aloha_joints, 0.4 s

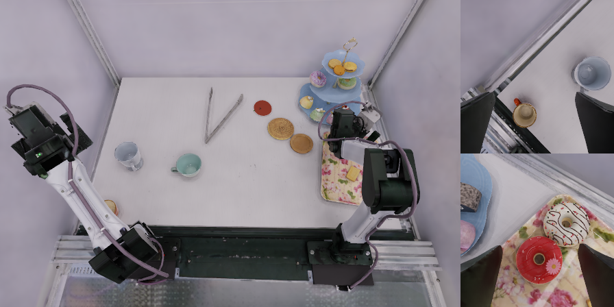R joints 0 98 48 12 47 30, 400 -416 85, 54 -73 -42, -80 -59 0, 80. L joints 42 61 78 -56 -4 -3, 198 497 302, 53 57 -63, 73 -69 -1, 86. Camera -178 14 941, 50 3 -86, 3 -100 -2
[0.726, 1.069, 1.365, -0.980, -0.063, -0.045, 1.00, 0.005, 1.705, 0.833, 0.210, 0.828, 0.515, 0.93]

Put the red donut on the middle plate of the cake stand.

[0.726, 1.069, 1.365, -0.980, -0.063, -0.045, 1.00, 0.014, 1.852, 0.760, 0.420, 0.838, 0.522, 0.92]
